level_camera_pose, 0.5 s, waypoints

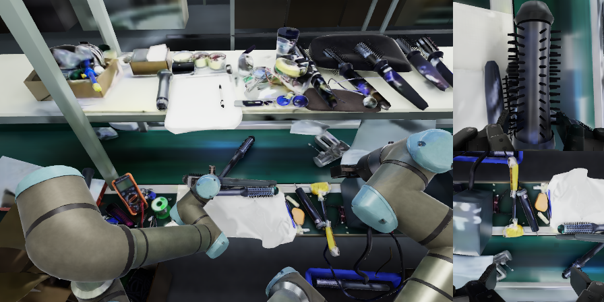R 355 570 407, 2 88 47, -100 1 3, 88. L -83 875 602, -3 78 62, 8 -62 78, 60. Camera 997, -2 74 67, 100 2 0
R589643352502588547400501503088 L479719400497578562508438578060

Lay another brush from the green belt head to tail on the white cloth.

L493736381491588547502453588020
